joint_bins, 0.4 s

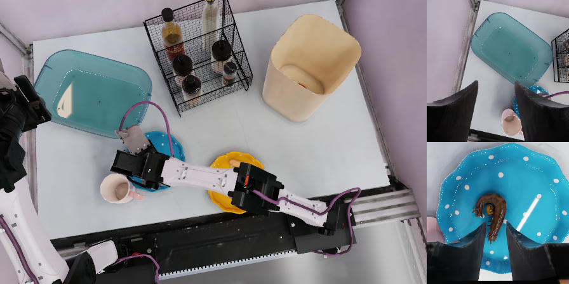R joints 66 142 122 -46 21 38, 259 183 33, 49 21 -85, 39 -92 0, 29. L joints 9 85 112 -64 -1 -1, 352 371 385, 80 15 -58, 18 -98 0, 54. Camera 25 17 1046, 26 -4 -97, -17 -99 -1

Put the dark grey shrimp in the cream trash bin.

128 128 128 128 128 128 87 128 128 128 128 128 128 162
